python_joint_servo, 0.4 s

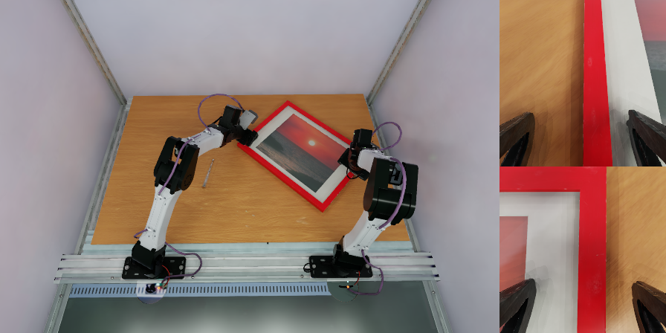R joints -13 102 56 -18 13 28, 374 -427 28, 37 -32 -87, -68 -73 -2, 75. L joints -27 140 105 -7 12 10, 549 -8 28, 55 -50 -67, -67 -74 0, 73. Camera -174 2 948, 51 -1 -86, -1 -100 1
right.servo_j([-0.219, 1.780, 0.971, -0.307, 0.226, 0.486])
right.gripper.move(0.075)
left.servo_j([-0.463, 2.443, 1.824, -0.130, 0.205, 0.174])
left.gripper.move(0.073)

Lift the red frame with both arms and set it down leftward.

right.servo_j([-0.214, 1.815, 0.948, -0.342, 0.231, 0.483])
right.gripper.move(0.071)
left.servo_j([-0.479, 2.461, 1.786, -0.136, 0.193, 0.169])
left.gripper.move(0.069)
